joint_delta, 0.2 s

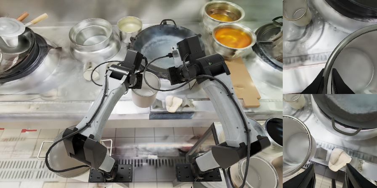R joints 21 87 109 -76 1 3, 329 -88 336, 56 19 -81, 30 -95 -2, 43. L joints -23 87 93 -63 -12 -12, 358 98 265, 56 -1 -83, -11 -99 -7, 10. Camera -111 40 859, 56 2 -83, -1 -100 -3

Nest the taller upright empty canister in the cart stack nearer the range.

R523508528493523532501 L481505531500490489490
